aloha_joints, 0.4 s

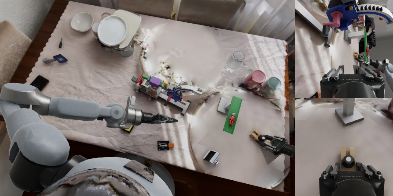R joints -28 34 -18 45 19 12 -71, 493 -458 16, 23 57 -79, 93 -38 0, 38. L joints 47 -30 43 -114 -124 0 1, 350 -29 113, 43 -82 -38, 9 -38 92, 26. Camera 100 -12 1011, 31 16 -94, 46 -89 0
[0.818, -0.532, 0.742, -1.996, -2.167, -0.004, 0.017, 0.25, -0.488, 0.598, -0.322, 0.780, 0.334, 0.201, -1.244, 0.37]

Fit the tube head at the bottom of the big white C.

[0.830, -0.531, 0.747, -2.018, -2.130, -0.047, 0.017, 0.26, -0.489, 0.583, -0.320, 0.801, 0.336, 0.183, -1.250, 0.00]
